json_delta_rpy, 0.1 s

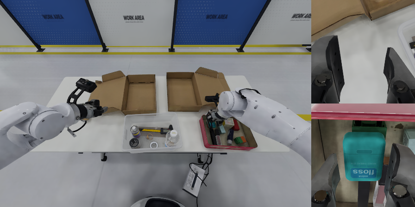R 527 -289 55, 13 -1 -99, 2 -100 1, 46. L 520 281 221, 66 -25 -71, -36 -93 0, 40. Camera 214 24 682, 58 2 -82, 1 -100 -1

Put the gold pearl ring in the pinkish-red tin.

{"right": {"position": {"x": 0.6, "y": 0.9, "z": 2.0}, "rotation": {"roll": 0.0, "pitch": -0.1, "yaw": 0.1}, "grip": 0.39}, "left": {"grip": 0.34}}
